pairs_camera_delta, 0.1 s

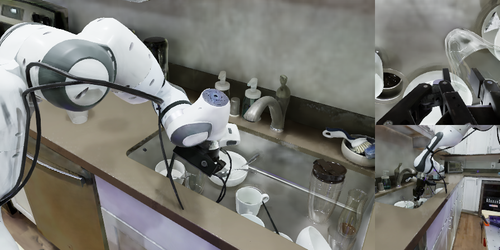R 58 149 1034, -4 65 76, -79 -49 37, 32. Camera 623, 0 -85 -53

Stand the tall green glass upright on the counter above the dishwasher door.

position x=+5 y=+19 z=+26 rotation rx=+0.2 ry=+0.5 rz=-0.7
